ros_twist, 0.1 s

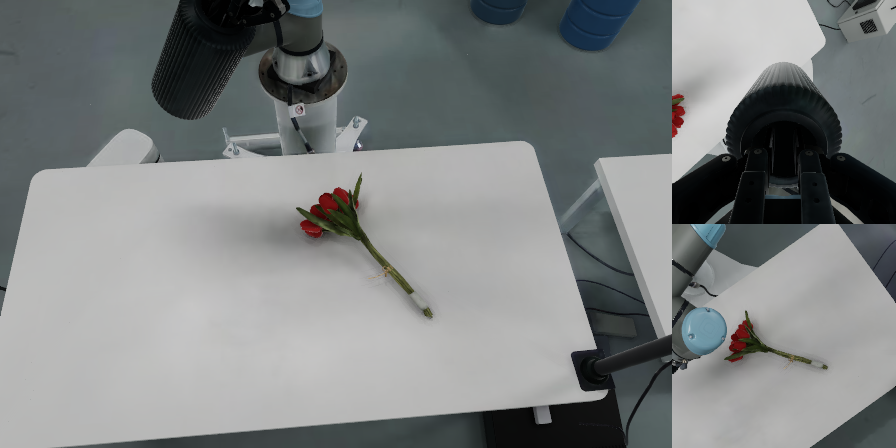R 423 123 543, 8 -49 -87, -15 -87 47, 19. Camera 825 457 976, -40 -17 -90, -41 91 1

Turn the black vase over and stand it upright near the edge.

twist: {linear: {x: 0.000, y: -0.006, z: 0.005}, angular: {x: 0.75, y: 0.14, z: 0.01}}
gripper: {position: 0.040}
